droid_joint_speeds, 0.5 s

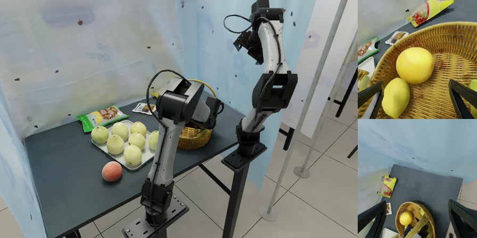R joints -43 59 94 -83 1 41, 154 -373 369, 49 -46 -74, -87 -23 -43, 91. L joints -69 116 63 7 -51 -13, 284 -151 80, 88 -14 -46, -34 -86 -38, 97. Camera -384 459 719, 62 -53 -58, -65 -76 -1

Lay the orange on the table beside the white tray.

[0.00, 0.00, 0.00, 0.00, 0.00, 0.00, 0.07, 0.17, 0.20, 0.09, 0.27, 0.13, 0.22, 0.02]
